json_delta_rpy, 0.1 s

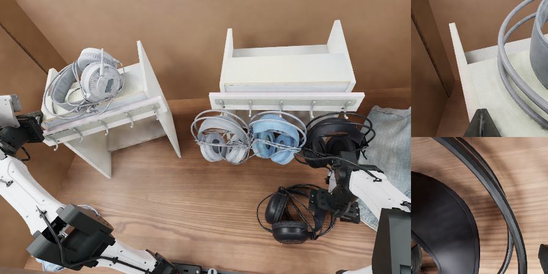R 225 -243 39, -10 12 -99, -22 -97 -9, 92. L 349 586 423, 94 11 -31, 9 -99 -7, 0. Camera -9 -15 859, 53 20 -82, 11 -98 -17

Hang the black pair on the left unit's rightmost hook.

{"right": {"position": {"x": 0.1, "y": 0.3, "z": -3.7}, "rotation": {"roll": 0.0, "pitch": -0.2, "yaw": 0.0}}}
